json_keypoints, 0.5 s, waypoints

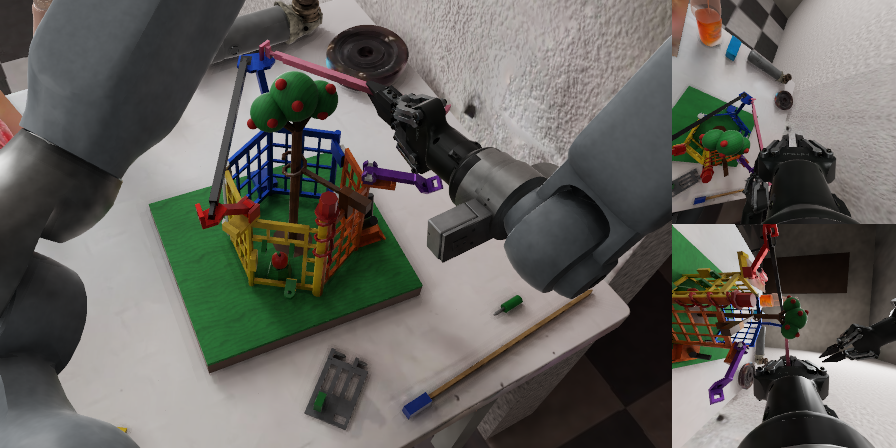R 577 -121 286, 97 19 -17, 16 8 98, 9. L 646 -122 383, 40 -52 -76, 33 -69 64, 16. Camera 66 184 845, 51 -28 -81, -38 -92 8
{"right": {"points": [461.0, -143.1, 306.0, 574.9, -121.9, 271.4, 579.4, -119.5, 299.8]}, "left": {"points": [598.2, -59.7, 474.1, 651.9, -134.2, 394.8, 640.0, -109.1, 371.5]}}

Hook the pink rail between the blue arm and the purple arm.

{"right": {"points": [468.6, -138.8, 303.6, 583.0, -117.5, 273.0, 586.2, -115.8, 292.6]}, "left": {"points": [598.0, -59.6, 473.9, 652.0, -134.3, 394.8, 639.8, -108.6, 370.9]}}
